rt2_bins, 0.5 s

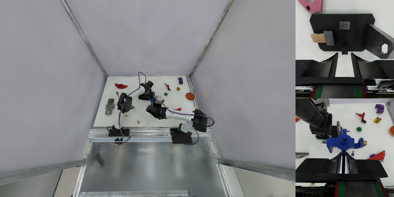R 241 -73 155, 89 -8 -45, -8 -100 0, 16. L 384 28 54, 33 -4 -94, -15 -99 -1, 44. Camera -146 2 970, 49 1 -87, -1 -100 -2

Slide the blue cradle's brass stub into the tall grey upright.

0 128 128 128 128 128 128 255 131 127 119 128 128 127 122
